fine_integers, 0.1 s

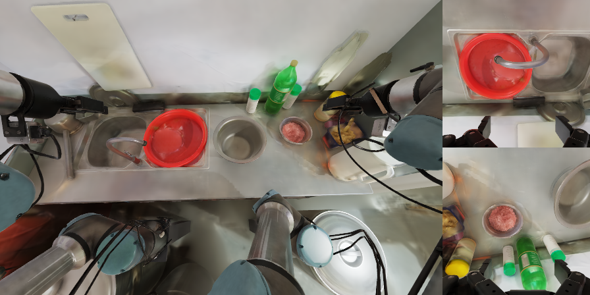R 403 -401 384, 49 4 -87, 13 99 11, 88. L 381 360 430, 48 0 -88, 0 100 0, 87. Camera 102 -9 776, 41 -1 -91, -2 -100 0
40350,-40117,38390,2072,26283,1053,8760,38095,35997,43018,-34,26451,44,8711

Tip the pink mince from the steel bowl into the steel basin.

43264,-44824,26310,6524,25890,3673,8760,38095,35997,43018,-34,26451,44,8711
